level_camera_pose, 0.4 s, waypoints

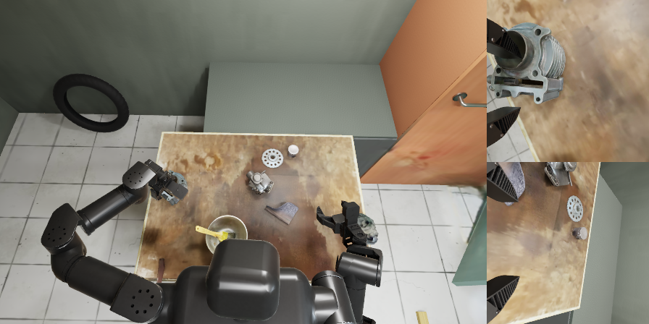R 351 1096 337, -19 58 79, 97 0 23, 94. L -333 1155 418, -11 99 8, -54 1 -84, 69. Camera 1242, 1 90 43, 100 -1 0
R588774334481558579597500523094 L417789354489599508446501416069

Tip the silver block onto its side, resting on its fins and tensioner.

L415801355489599507446500416070
